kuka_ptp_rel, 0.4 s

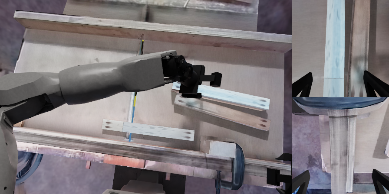R joints 51 -44 -37 131 26 -8 90, 224 -441 194, 0 18 -98, 100 -2 -1, 89. L joints 62 22 -90 -89 34 40 35, 500 -180 149, -5 -54 -84, -99 11 -1, 71. Camera 294 -47 925, 19 8 -98, 11 -99 -6

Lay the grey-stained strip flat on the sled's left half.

L: PTP_REL {A1 1.23, A2 -1.39, A3 -1.06, A4 1.76, A5 1.34, A6 -0.66, A7 -0.21}
L: GRIP(72.4)
